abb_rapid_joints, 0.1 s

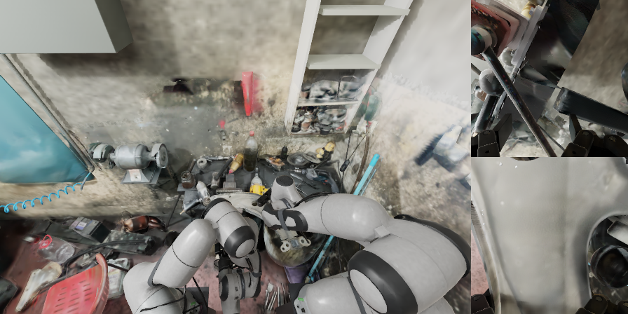R joints 11 -11 10 -159 4 144 -23, 337 -172 125, -7 -2 -100, 65 -76 -3, 85. L joints -47 56 -19 -147 110 81 -132, 304 124 -46, 96 16 -24, -14 -49 -86, 70. Camera -57 32 1088, 67 0 -74, -3 -100 -2
T_ROB_R: MoveAbsJ [11.3,-10.7,10.3,-158.8,4.0,143.5,-23.3], vmax, fine, tool0;
T_ROB_R: g_MoveTo 84.8;
T_ROB_L: MoveAbsJ [-47.3,56.3,-19.3,-147.0,109.9,81.1,-132.4], vmax, fine, tool0;
T_ROB_L: g_MoveTo 69.8;

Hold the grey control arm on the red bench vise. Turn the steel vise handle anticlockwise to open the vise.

T_ROB_R: MoveAbsJ [11.0,-10.7,10.0,-156.1,3.9,143.4,-23.1], vmax, fine, tool0;
T_ROB_R: g_MoveTo 82.0;
T_ROB_L: MoveAbsJ [-49.9,54.6,-18.6,-148.4,106.2,81.4,-102.4], vmax, fine, tool0;
